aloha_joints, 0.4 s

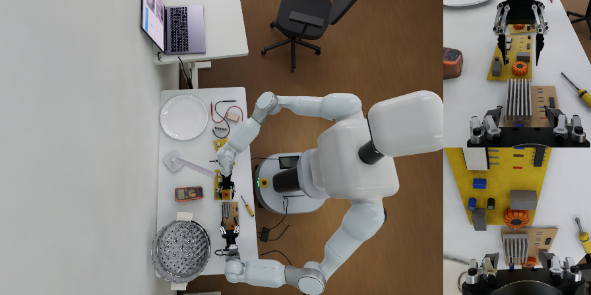R joints -6 69 -54 62 -144 9 42, 513 120 60, 2 78 -63, -100 3 0, 61. L joints 15 -45 34 -49 -30 -20 71, 510 233 60, 2 -77 -63, -100 -1 -2, 61. Camera 544 132 1452, -1 -23 -97, -100 6 0
[0.261, -0.787, 0.601, -0.851, -0.530, -0.351, 1.244, 0.73, -0.103, 1.210, -0.944, 1.074, -2.512, 0.157, 0.730, 0.74]

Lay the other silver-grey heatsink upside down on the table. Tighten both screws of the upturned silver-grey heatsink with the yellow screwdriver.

[0.726, -0.539, 0.510, -1.184, -0.806, -0.569, 0.875, 0.53, -0.098, 0.966, -0.929, 1.202, -2.498, 0.114, 0.791, 0.80]
